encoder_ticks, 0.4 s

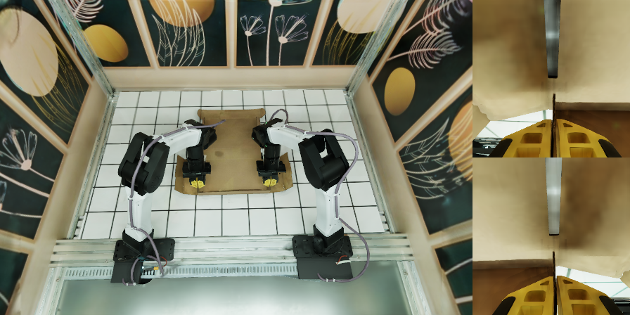R joints 30 118 79 -74 -12 26, 231 -139 35, -41 -1 -91, 1 -100 1, 1. L joints -30 118 80 -74 11 -30, 228 131 40, -42 2 -91, 1 -100 -2, 1. Camera -165 5 951, 49 -2 -87, -2 -100 1
2388,3386,2951,1210,1916,2339,1,1703,3395,2963,1204,2171,1712,1

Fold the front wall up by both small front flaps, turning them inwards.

2367,3453,3010,1123,1874,2301,0,1722,3465,3025,1126,2216,1758,0
